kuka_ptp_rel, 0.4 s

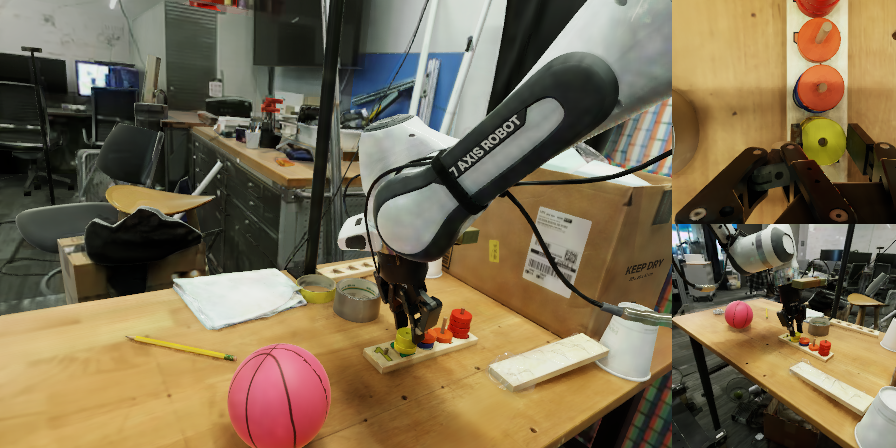R joints 4 15 -1 -120 -23 131 -71, 570 -33 49, -1 -31 -95, -100 1 0, 35. Camera 143 413 406, 80 -52 -30, -52 -85 10

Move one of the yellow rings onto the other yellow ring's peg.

PTP_REL {A1 -0.02, A2 0.21, A3 -0.01, A4 -0.22, A5 -0.15, A6 0.38, A7 0.19}
GRIP(25.3)
